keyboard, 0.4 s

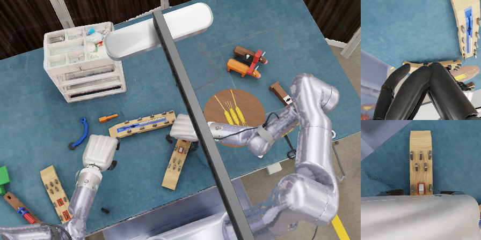R 6 1207 367, -14 90 -40, -94 0 34, 62, tips -17 89 125, -32 136 145, -31 74 86, -43 74 67, -58 71 57. L -195 1131 312, 48 88 5, 17 -15 98, 31, tips 21 95 119, 44 117 142, 34 77 77, 47 83 63, 62 81 51. Camera 1262, 0 94 35, 100 0 0

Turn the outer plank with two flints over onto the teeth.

R> z7 L> a8 r3 s2 i1 z6
